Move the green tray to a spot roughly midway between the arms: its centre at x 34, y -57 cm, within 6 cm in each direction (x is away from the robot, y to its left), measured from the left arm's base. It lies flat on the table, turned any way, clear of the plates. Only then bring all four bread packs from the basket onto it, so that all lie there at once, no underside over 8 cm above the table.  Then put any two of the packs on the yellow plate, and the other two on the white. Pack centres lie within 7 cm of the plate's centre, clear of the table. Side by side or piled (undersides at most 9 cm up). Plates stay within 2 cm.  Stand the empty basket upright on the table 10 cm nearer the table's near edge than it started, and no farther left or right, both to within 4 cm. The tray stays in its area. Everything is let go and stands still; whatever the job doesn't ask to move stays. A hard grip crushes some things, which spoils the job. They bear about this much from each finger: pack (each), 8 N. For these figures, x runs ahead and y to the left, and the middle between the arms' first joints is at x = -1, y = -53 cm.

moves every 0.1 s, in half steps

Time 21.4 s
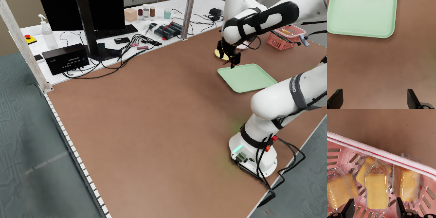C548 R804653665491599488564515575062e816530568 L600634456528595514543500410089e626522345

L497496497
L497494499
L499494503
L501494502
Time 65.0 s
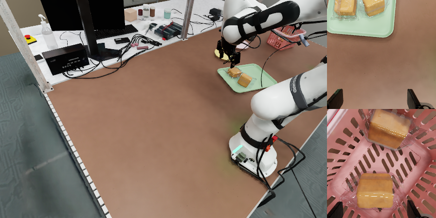C548 R795663648507600506592496462089e850533563 L600633456528595513543500410089e626522345

hold
hold
hold
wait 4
R494526507493502505500
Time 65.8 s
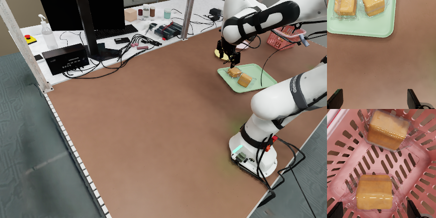C548 R796663649508599507592496461089e850533563 L600633456528595513543500410089e626522345

R490552514488506509500
R488572513485506512500
R484582508485506512500
R484584502489504511500
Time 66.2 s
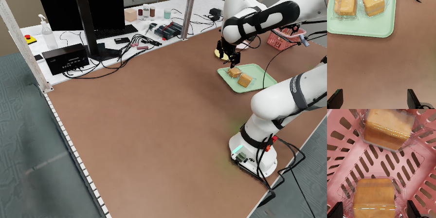C548 R796672650505600500591495459089e850537571 L600633456528595513543500410089e626522345

R485582501495502508500
R487576500498502505500
R488570502
R490550497
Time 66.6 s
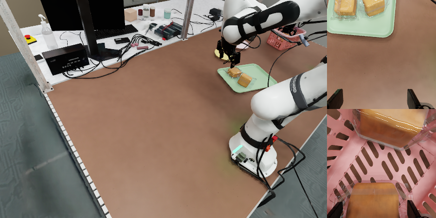C548 R796681650503600498591496459089e853542577 L600633456528595513543500410089e626522345

R490530491e504514516
R493516492501502502481e502506506
R496508495503502501481
R495506493503502501484
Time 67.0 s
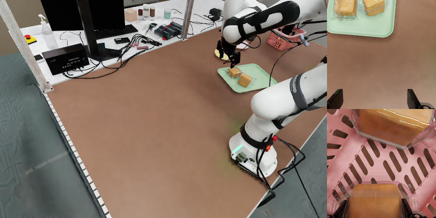C548 R795684649502600498591497458072e853544579 L600633456528595513543500410089e626522345

R497506493502502499494
R497508493
R499508492
R499508492
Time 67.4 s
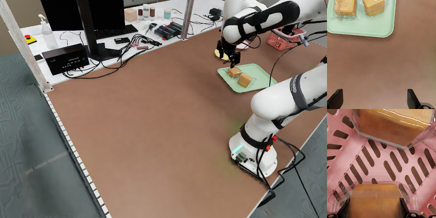C548 R795684650502600498591497458069e853544579 L600633456528595513543500410089e626522345

R499506492
R497506493
R498504494
R499502496
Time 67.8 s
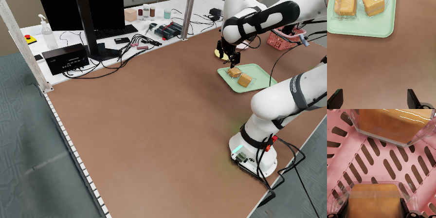C548 R795685649502600499591497458069e853544579 L600633456528595513543500410089e626522345

R501480491
R503458486
R504424488
R507396491
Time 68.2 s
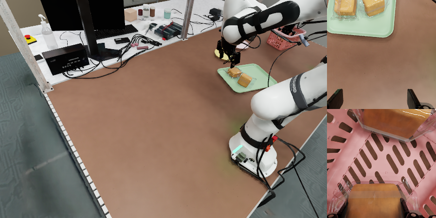C548 R793682648500600499590499457069e854543577 L600633456528595513543500410089e626522345

R515398501
R519412506497496493500
R520442501497496493500
R516464496496496495500e477476474
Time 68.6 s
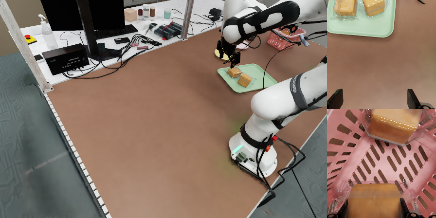C548 R792670649500600501590500456069e852537570 L600633456528595513543500410089e626522345

R516478496494496496500e483482483
R515484494494496496500
R515486494494496496500
R513486495494496496500
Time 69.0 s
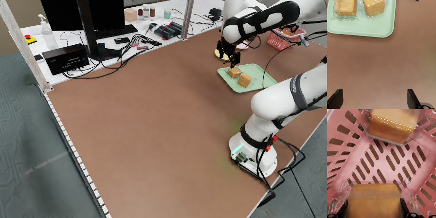C548 R793669649501600500590499457069e850536569 L600633456528595513543500410089e626522345

R512486498
R507486502
R504490505
R502494506
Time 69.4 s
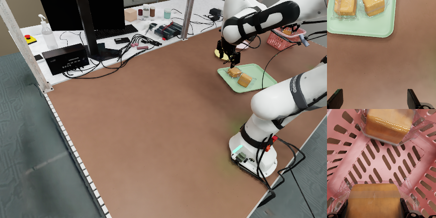C548 R794668648503600498591497458069e849535568 L600633456528595513543500410089e626522345

R500496504
hold
hold
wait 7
R497476493
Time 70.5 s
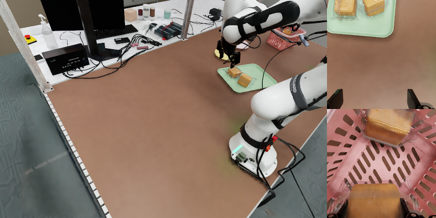C548 R795667649503600498591497458069e849534567 L600633456528595513543500410089e626522345

R500450487
R500406489
R505374492
R508362493
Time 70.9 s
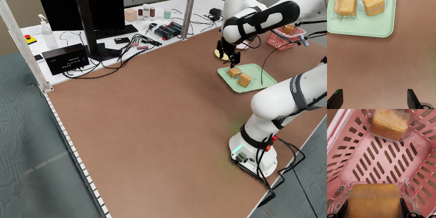C548 R793655647500600497591499458069e851532560 L600633456528595513543500410089e626522345

R506362493502500495500
R492396479
R478426464498498501500
R451472439494496502500
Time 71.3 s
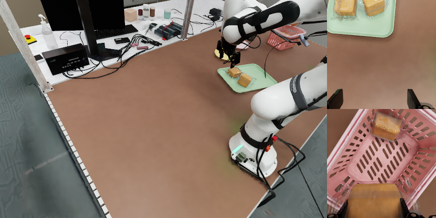C548 R792637645503600498591497459069e853530551 L600633456528595513543500410089e626522345

R432504421491496505500
R412534392491498504500
R404550369489498504500
R398558353489498504500
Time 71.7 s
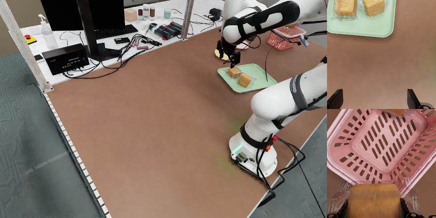C548 R781637632501600493593496463069e855530550 L600633456528595513543500410089e626522345

R394558350489498506500
R390558349490498508500
R391558351491498510500
R391558351491498510500
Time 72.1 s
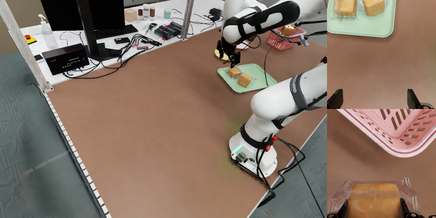C548 R766644610501599487594494468069e854530551 L600633456528595513543500410089e626522345

R391558351491498510500
R392558350491500510500
R392558350492500507500
R396560353491500505500
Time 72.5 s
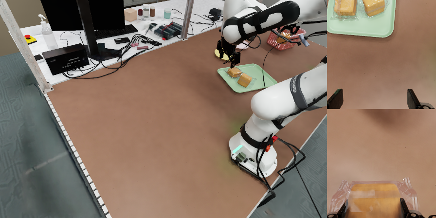C548 R750650587497598480596497472069e850530555 L600633456528595513543500410089e626522345

R397564357493500505500
R397566362494500502500
R401570366494500502500
R400570371496500501500e347482498
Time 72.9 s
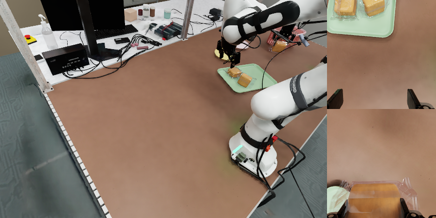C548 R732657559495596471597498476069e834527559 L600633456528595513543500410089e626522345

R402570375498500501500e337484476
R399568378498498501500
R408558402501498502500
R418546435506498504500e373496441
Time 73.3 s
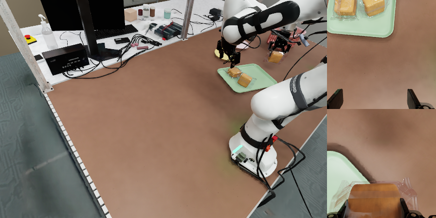C548 R721665538496593464598496478069e816526558 L600633456528595513543500410089e626522345

R418538447508498505500
R431532460508500505500
R423534437502498506500
R440528454
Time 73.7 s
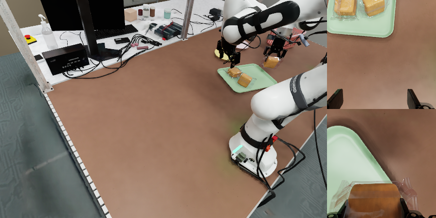C548 R710670526496594466598498482069e800528554 L600633456528595513543500410089e626522345

R428534427496502506500
R415542406493502505500
R414548398491502505500
R418550396489502504500
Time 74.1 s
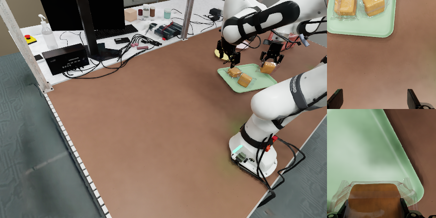C548 R701674512495593463599500485069e789533558 L600633456528595513543500410089e626522345

R438552427493502503500
R453552456494504502500
R470556477499506503500
R484558487501506502500e450536504
